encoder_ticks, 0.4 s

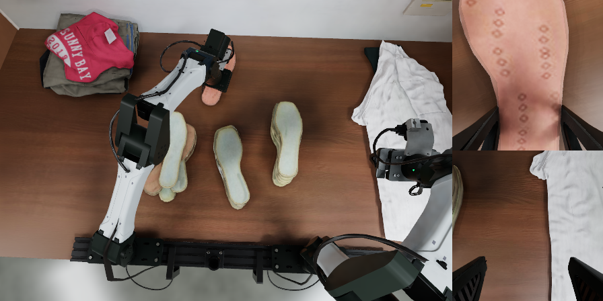R joints -46 76 64 -58 -20 -43, 243 -411 189, 46 2 -89, 2 -100 -1, 80. L joints -23 148 125 -44 -4 -4, 547 29 27, 39 -10 -91, -30 -95 -2, 58. Camera 43 -25 810, 31 1 -95, 4 -100 0
1527,2916,2775,1386,1820,1561,80,1784,3736,3471,1553,1999,2001,58

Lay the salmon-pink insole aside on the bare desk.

1527,2916,2775,1386,1820,1561,80,1782,3738,3471,1549,2011,1999,52
